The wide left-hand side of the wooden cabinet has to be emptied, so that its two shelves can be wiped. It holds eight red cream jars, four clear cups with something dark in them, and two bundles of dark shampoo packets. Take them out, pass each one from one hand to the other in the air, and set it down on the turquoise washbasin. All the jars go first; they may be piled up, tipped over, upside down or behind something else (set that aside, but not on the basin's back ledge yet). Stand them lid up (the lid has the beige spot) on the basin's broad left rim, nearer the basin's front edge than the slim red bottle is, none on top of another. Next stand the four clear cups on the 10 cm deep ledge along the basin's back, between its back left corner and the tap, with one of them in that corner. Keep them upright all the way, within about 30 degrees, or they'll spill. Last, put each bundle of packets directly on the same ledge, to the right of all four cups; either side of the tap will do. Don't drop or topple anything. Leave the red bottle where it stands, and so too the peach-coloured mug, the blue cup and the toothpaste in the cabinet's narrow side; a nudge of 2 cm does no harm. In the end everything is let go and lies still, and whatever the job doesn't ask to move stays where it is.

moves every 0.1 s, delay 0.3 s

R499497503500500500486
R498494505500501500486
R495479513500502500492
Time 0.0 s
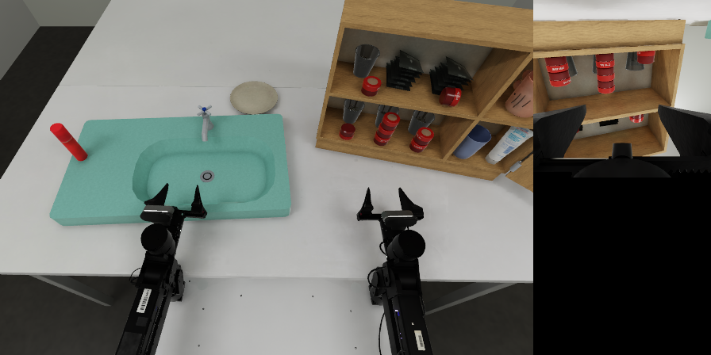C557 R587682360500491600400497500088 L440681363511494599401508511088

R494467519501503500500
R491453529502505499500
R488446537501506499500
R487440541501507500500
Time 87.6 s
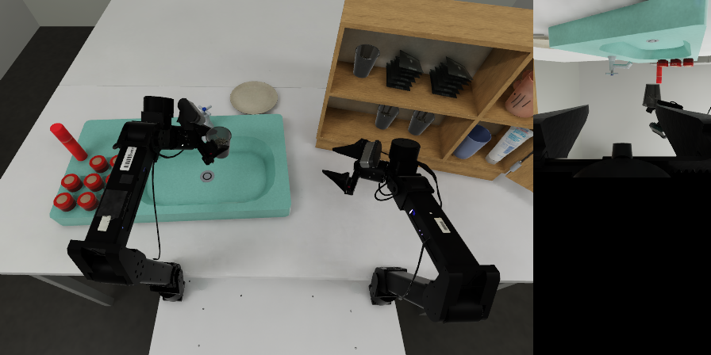C557 R547667376415523548451500413081 L467655384565559549440500580064

R547516520501534501500 L430505530501463500490
R547515520501534500500 L429505530502463500490
R548514519500534500500 L429506529502463500490
R549514519501535500500 L429505528502463500490
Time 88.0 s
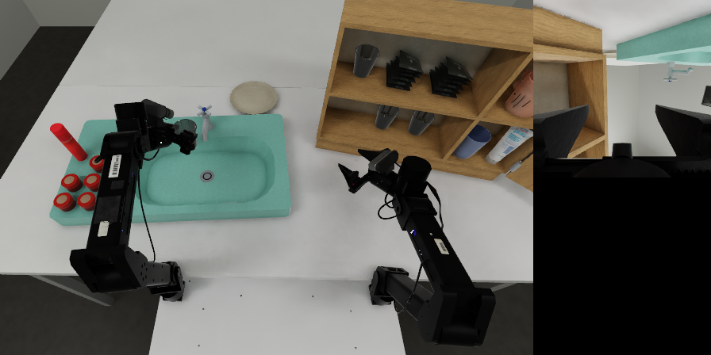C557 R564673382443523579419499442081 L442659394536559572410501544064

R549515520501535500500 L428505528502463500490
R547515525501533501500 L427503528502462500490
R546513530501531501500 L427502528503462501490
R533507537502520500500 L427502526503462501490
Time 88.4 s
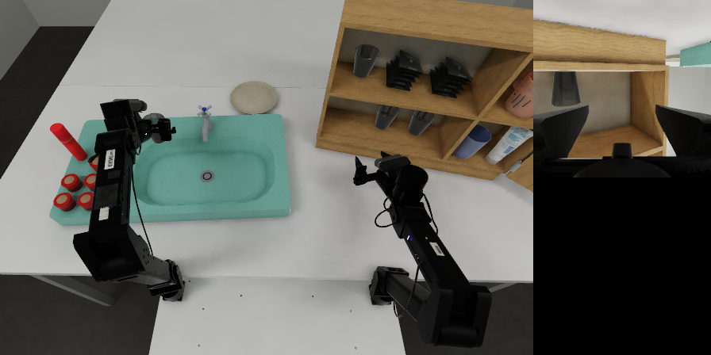C557 R582680389482524596402499482081 L416663405500560580400500500064

R521500542502510499500 L426503525503462501490
R510497535502503500500 L427503524503462501490
R506498525 L428505522502462500490
R503500512 L435507518501465500490
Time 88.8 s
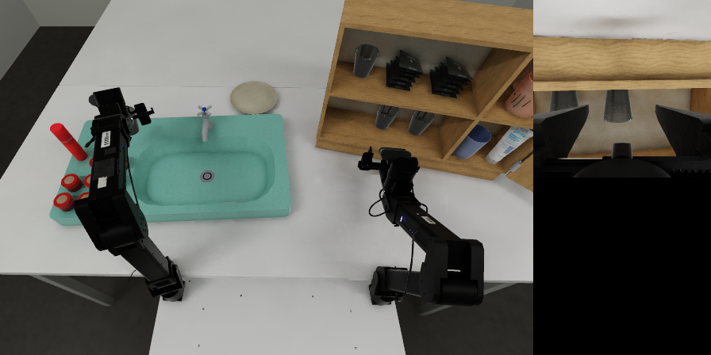C557 R596686401514525596401499514081 L390667416463560571411500454064

R502500505 L441509514500468500490
L452511510500474500490
L460514506499478500490
L472521503499485500490
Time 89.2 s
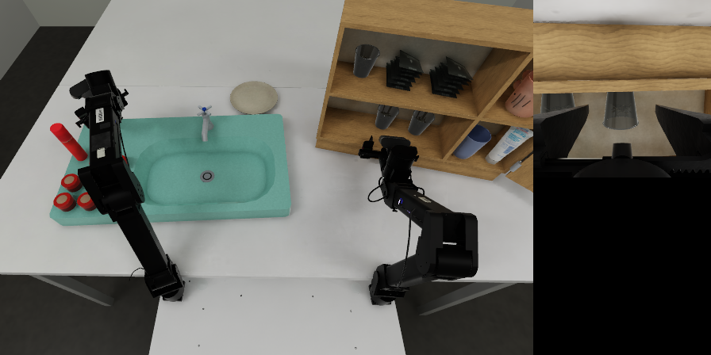C557 R598685409515524596401498516081 L365669426436559550439501421064

L480528500498490501490
L487522500499495501490
L490515500500497502490
L493507499501498502490
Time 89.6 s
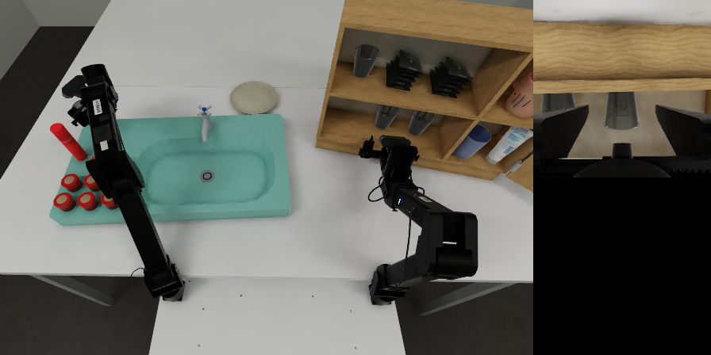C557 R599685409515523596401498516081 L352675430427560534458501409064

L495501499
L496498498
L496498498
L496498498
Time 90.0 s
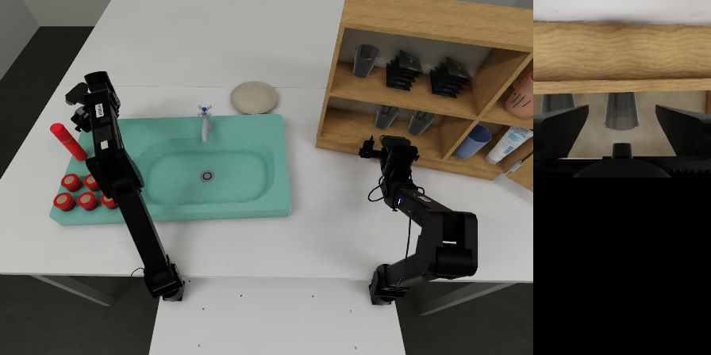C557 R599685409515523596401498516081 L350682430426560532460500408064

L496498498
L497498498
L498498499
hold
hold
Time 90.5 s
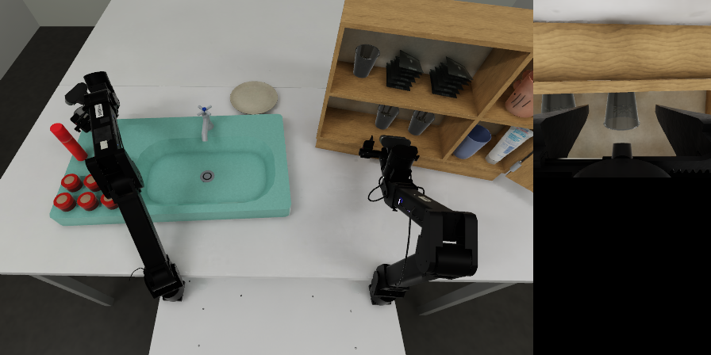C557 R599685409515523596401498516081 L349681430426559532461500408064

hold
R501500509 L500499500500500500520
R502500518 L500500500500500500520
R504501528 L500501500499500500514
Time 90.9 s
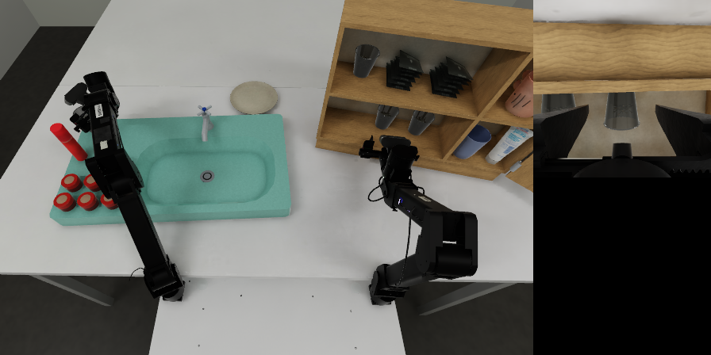C557 R599685409515523596401498516081 L349681430425559531461500408064

R505501535
R505501535 L502494499
R504501532 L504489498
R503502523 L512478495499503499500
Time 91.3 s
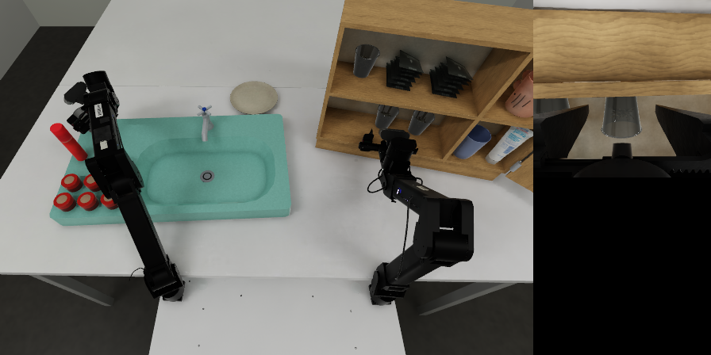C557 R600685416516523596401498517081 L349680430425558531462500408082

R502505516 L520474493499507499500
R501505508499499500460 L532477490500514499505
R499504503499499500460 L538481489501519500505
R499503500499499500471 L548484488502525500500
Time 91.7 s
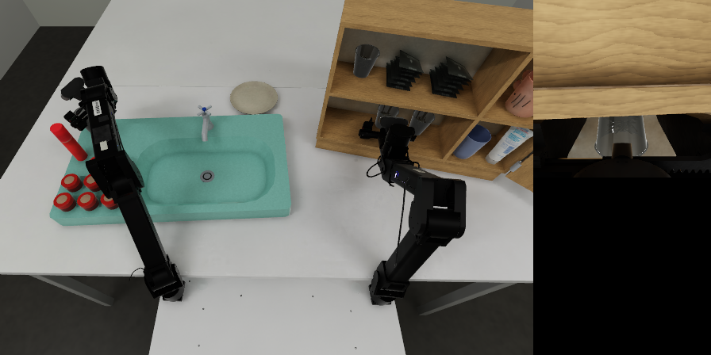C557 R602685429516522596401498517081 L351674429425558532460499408083

R499502500499499500487 L555485487502530500500
R498497495499499500487 L562485484502534501500
R497492489499500500487 L565485482502536501500
R494492470 L568486481502537501500
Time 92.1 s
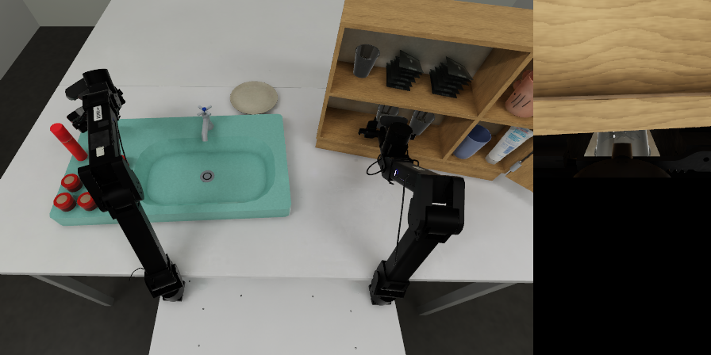C557 R602685430515523596401498516053 L366668422436560548439499421087

R490496454 L569486480502538500500
R490499446 L570486479501538500500
R490498446 L571487478501538500500
R491497446 L572490476500538500500
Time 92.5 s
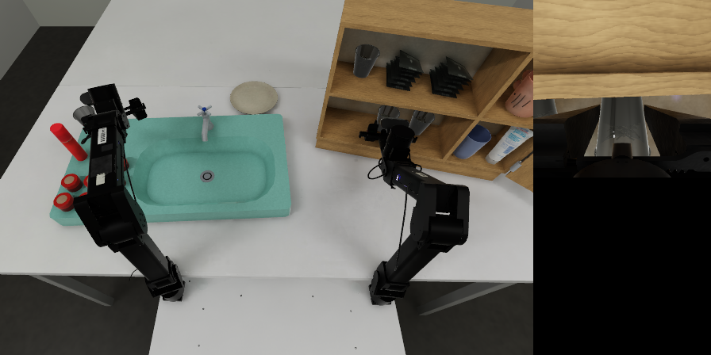C557 R601683423515524596401498516053 L389664413463559572411500454087

R490499445 L572491474500538500500
R478496451500491500490 L572491472500538500500
R467493457500482500490 L571490471500538500500
R454490468499471500490 L571490471500538499500
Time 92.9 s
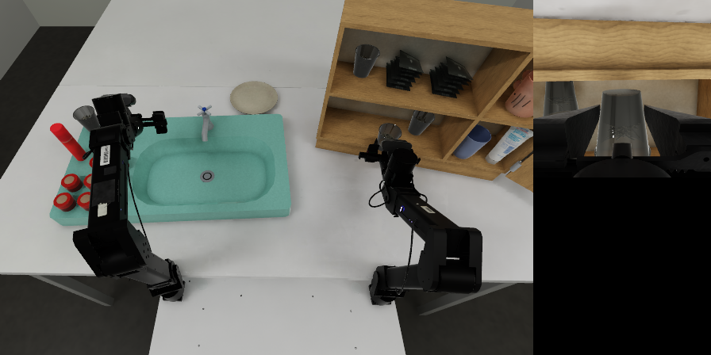C557 R597682404514523596401498515053 L411659406494558581400500492087

R447489476499466499490 L572489470500538499500
R444489481499463499490 L572488468500538499500
R444485482500463499490 L570487467500538499500
R445484482500462500490 L569488467500538499500
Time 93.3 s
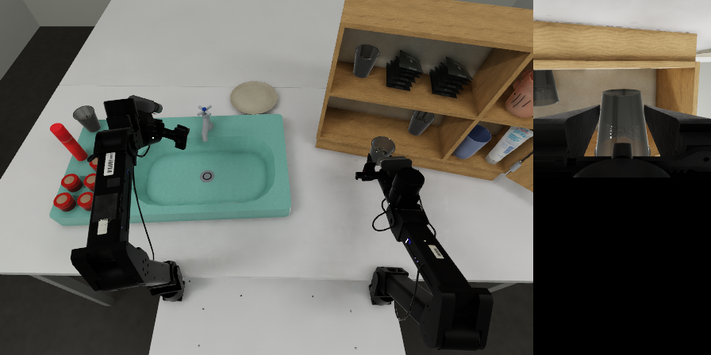C557 R584678387491522597400498491053 L440655395535559573410500543087

R445484481500462500490 L569489467500538499500
R445485480500462500490 L568489466500538499500
R446485479500462499490 L567488465500537498500
R447485479500463499490 L563489465499535498500
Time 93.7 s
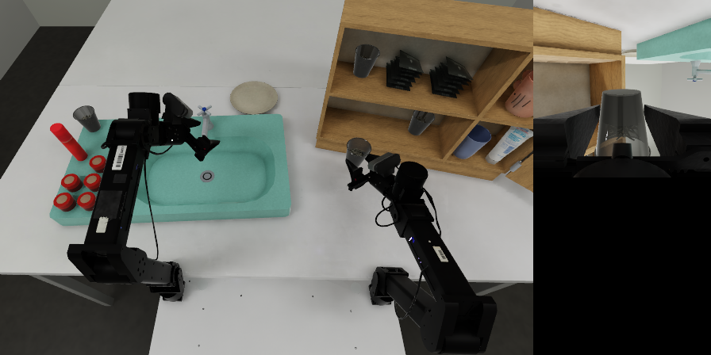C557 R564673382448522582415498447053 L465651385564559550439499579087

R448485478500463500490 L559489467499534498500
R446486478500463500490 L543491474499525498500
R445486477500463500490 L528494479498517498500
R444491480500469500490 L513494487498509498500
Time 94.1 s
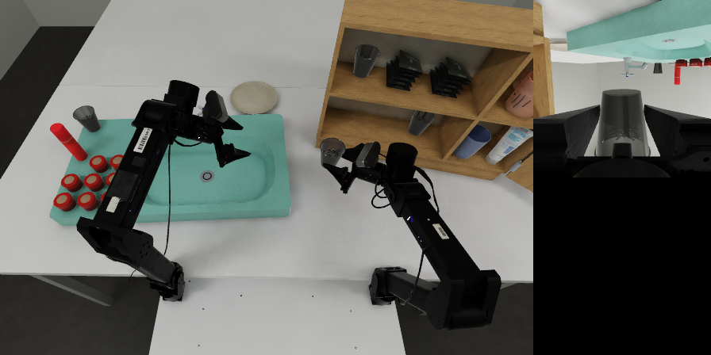C557 R543667377416523549449499414053 L490647374579559517480498598087

R445496482500475501490 L506496491498505498500
R459501489500486501490 L502497494498502498500
R472502494500494501490 L502496494498502498500
R487500498 L502496494499502498500
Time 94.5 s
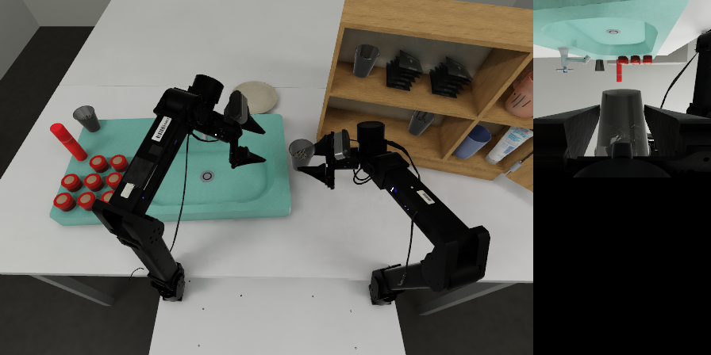C557 R520662371403523509490499400053 L500646370581559502499499600087

R495500500 L502497494499502498500
L502498495
L501498497
L501499498
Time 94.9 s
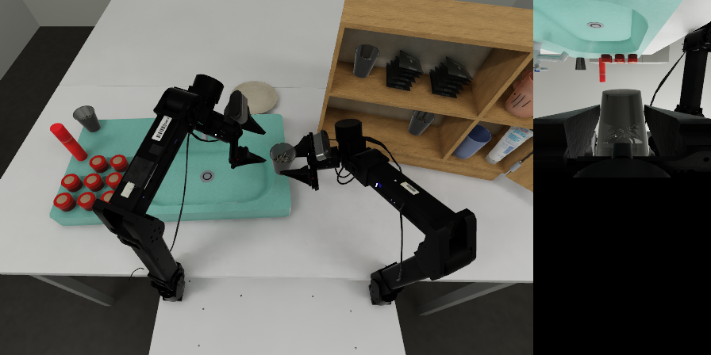C557 R511663369403522501499500400053 L500646369581559501500499600087

hold
hold
hold
hold
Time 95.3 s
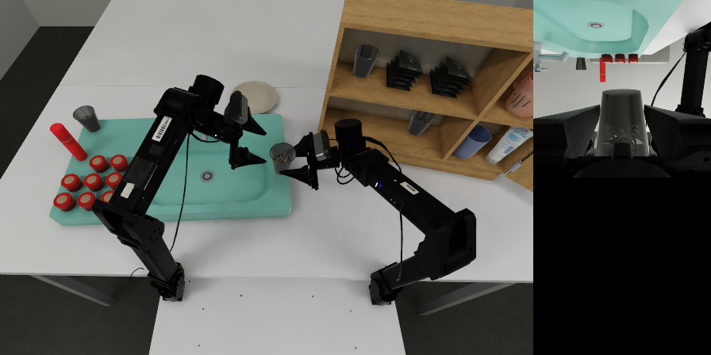C557 R510663369403522501499500400053 L500646368581558500501500600087

hold
L505504500
L511507501
L520513502
L525517504
L524517505
L521514506
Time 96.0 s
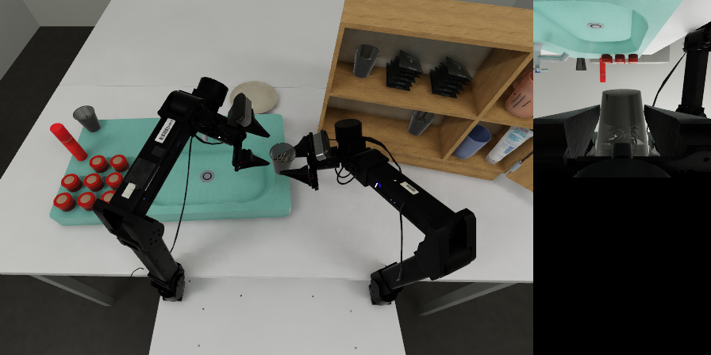C557 R510663369403522501499499400053 L503647367582558498502500600087

L515511506
L511509505
L505506505501498501465
L502503504501498501465
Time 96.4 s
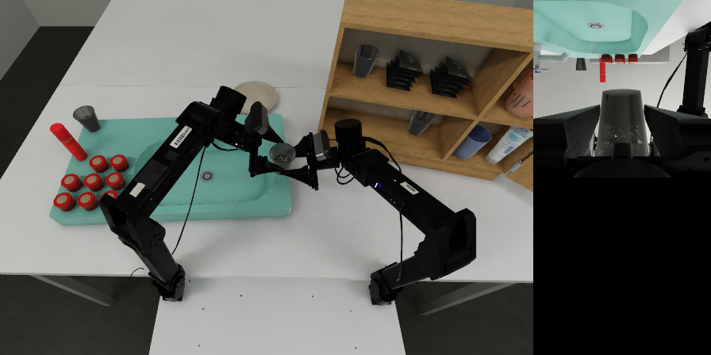C557 R510663369403522501499499400053 L511652367582558498502500600087

L501502504501498501478
L501502503501499501488
R500500500500500500522 L501502503501499501488
R500499500500500500522 L500502503501499501488
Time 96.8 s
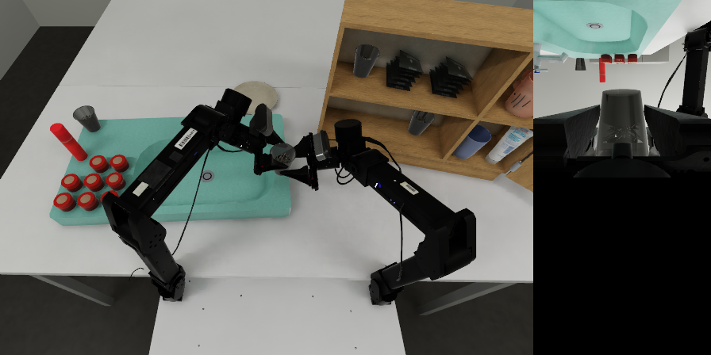C557 R510663369403522501499499400053 L514654368582558499501500600065

R508497500500500500516 L493497503
R517496500 L486491502
R531493499500500500500 L468487506500495500490
R540491498500500500500 L455487508500491499490
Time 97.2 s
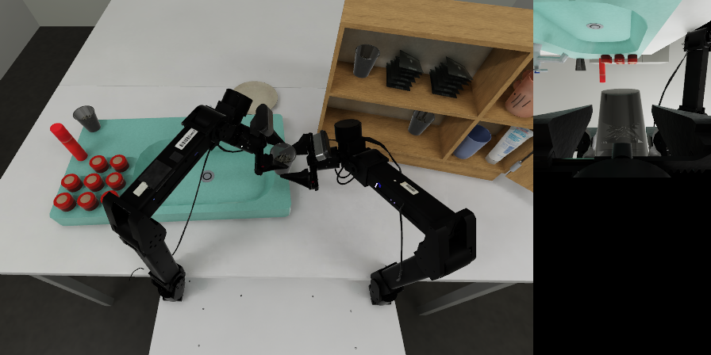C557 R511663369403523501499499400073 L514655368581558500501499600065

R549497501500510500507 L444493516500483499490
R554504504500520501507 L440502521499479499490
R552509509501528501500 L438507527499475499490
R549511515501533500500 L436508530500473500490
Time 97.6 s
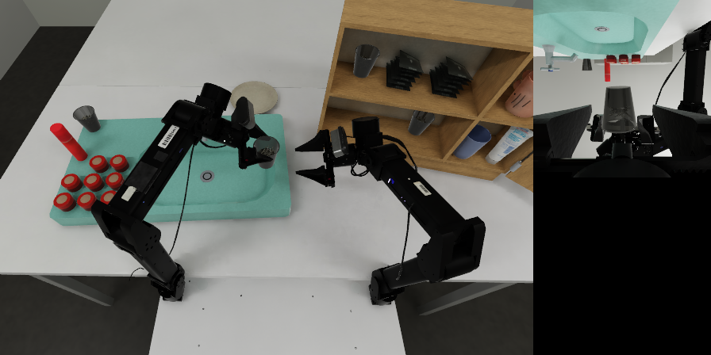C557 R524661370403523505494498400075 L501651372581559509490499599065

R548511517500535500500 L436508531501471500490
R549511517500536501500 L435508531501471500490
R550512517500536501500 L435508532501471499490
R550512517501536501500 L434507532501471499490
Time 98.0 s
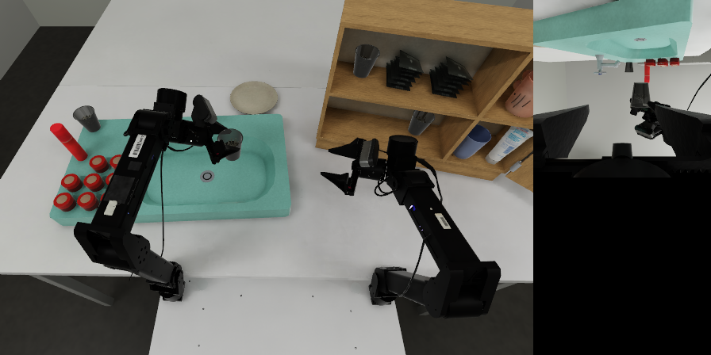C557 R542664372409523535464499407081 L479654381575559531462500593065

R550512516501536500500 L434507531501471500490
R551512516501536500500 L434507531502471500490
R552512515501537501500 L434509531501471500490
R553512515501537501500 L432508531501471500490
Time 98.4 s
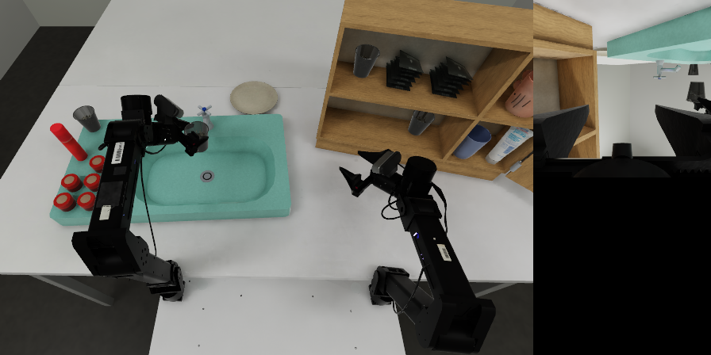C557 R563671378439523576422499437081 L451658394555559559427501568065

R553510514501537500500 L432508531501471500490
R553510513502537500500 L432507531501470500490
R553511513502537500500 L431505531502470500490
R554510513502537500500 L430504531502470501490
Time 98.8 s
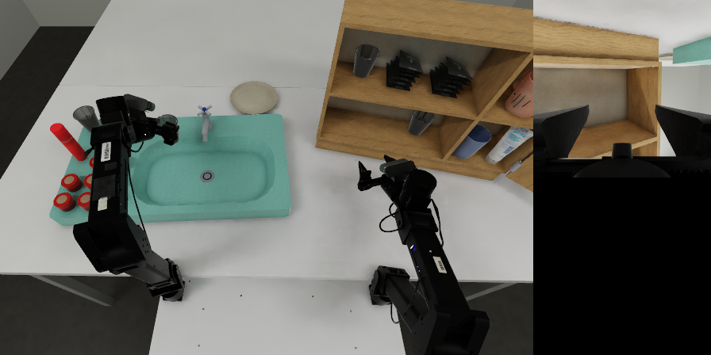C557 R583677382480524595402498479081 L426663405530559575407501537065

R554509518502535500500 L431505530502470501490
R554508523503534500500 L432505529502470501490
R543501533503522500500 L436507527502473500490
R532496540504511500500 L441509525502475500490
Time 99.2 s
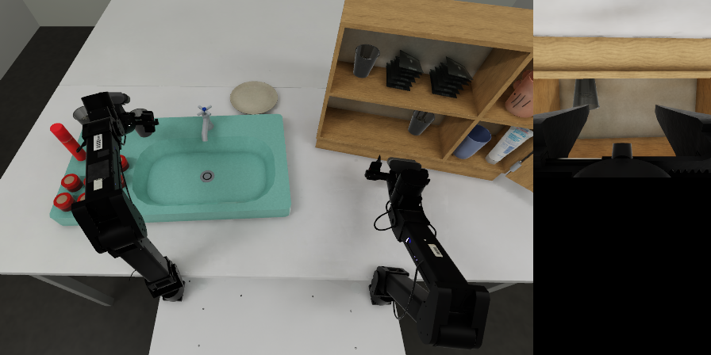C557 R602683387524525594403499525081 L401668416500560580400501500065

R519495534503503500500 L459518518502483501490
R512498526 L474524514502489501490
R506498514 L486520510501495501490
R502498505 L491514506501497501490
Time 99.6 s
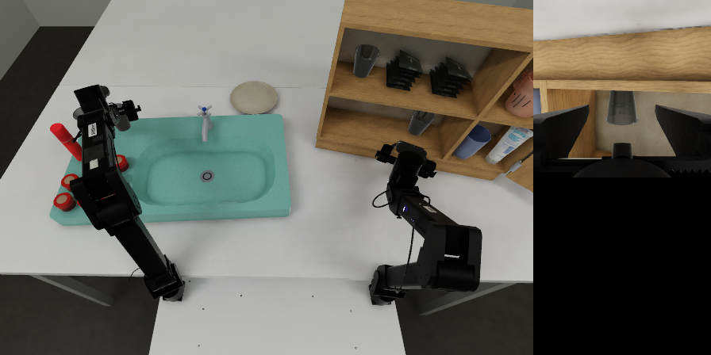C557 R617686399547525585413499549081 L379673426475560576405501468065

R500498501 L495504503
R500498501 L496500502
R500498501 L496501501
R500498501 L496500500
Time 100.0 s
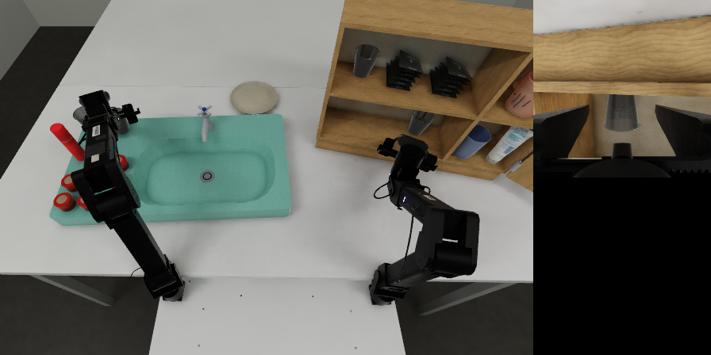C557 R619686404547524585413498549081 L375680429470559575407501463065

L496500500
L497500500
L497500500
L498500500
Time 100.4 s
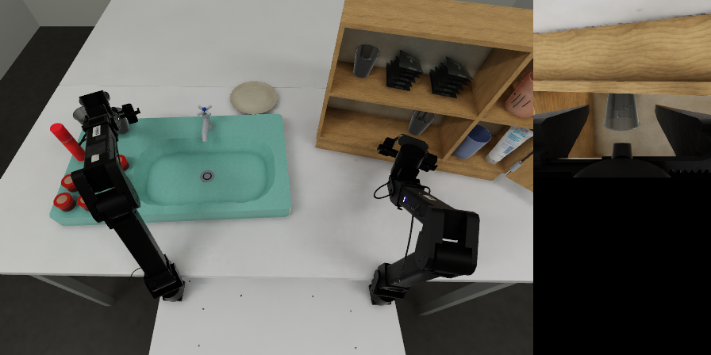C557 R619685404547524585413498549081 L375680430470559575407501462065

L498500500
hold
hold
hold
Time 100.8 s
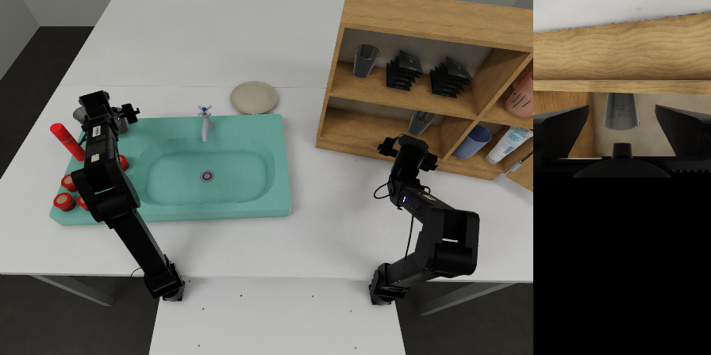C557 R619685404547524585413498549081 L374680430469558575408500462065

hold
R505500508 L500501500500500500519
R509500517 L500500500500500500519
R514501526 L500500500500501500513
R516501531
R517501531 L502492499
R515501529 L503485497
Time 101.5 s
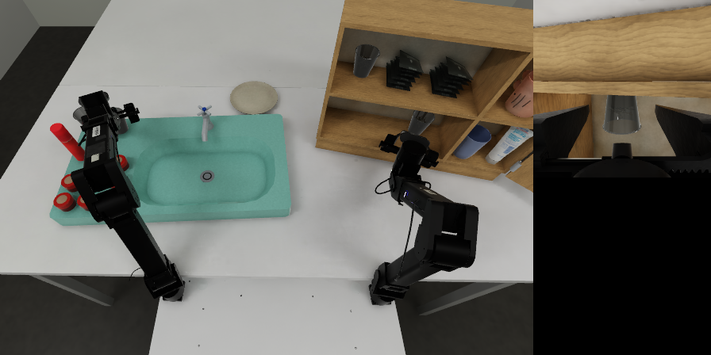C557 R621685409547524585413498549081 L374680430468558575408500461082

R511502521 L513473491500504500506
R507504515 L523464485500508500506
R504504507499500500460 L540467480501517500500
R501504502499500500460 L553477477500524500500
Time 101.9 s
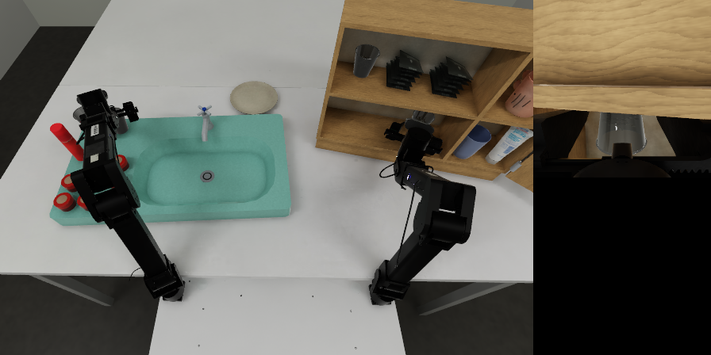C557 R628685420547523585413498549081 L374678429469559575408500462083

R500503500499500500472 L563487474499529500500
R500503500499500500486 L567490472499531500500
R498498496499500500486 L568489471500531500500
R495493491499500500486 L568488470500531500500
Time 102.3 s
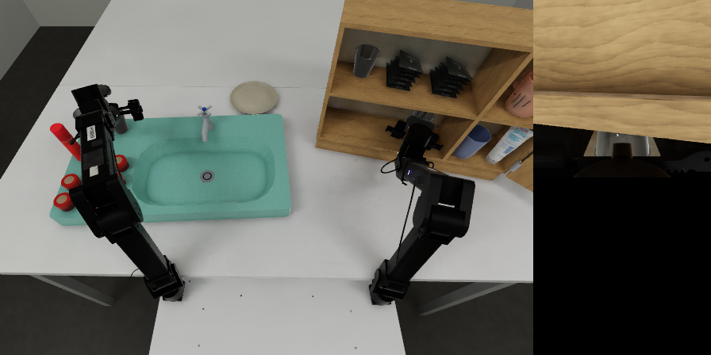C557 R629685423547523585413498549054 L388666421485558580402500482087

R488494473 L568489470500531500500
R482495459 L568490469499532500500
R480497452 L568490468499532500500
R480497452 L567489466499531500500
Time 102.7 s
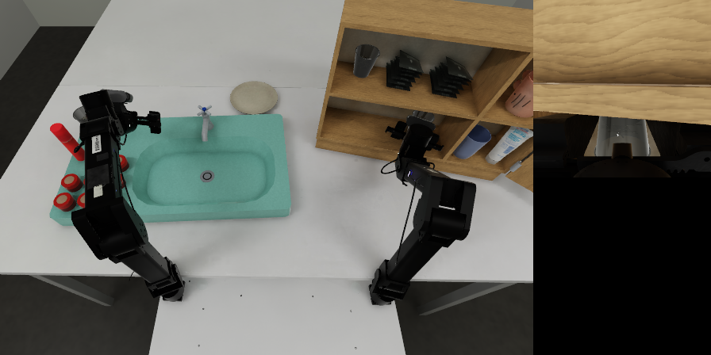C557 R629685422547524585413498549054 L409662412512558581401500515087

R480498451 L567486466501531499500
R480499450 L567486466501531499500
R473497454501495501490 L566487466500531499500
R467496458500490501490 L565487465500531499500
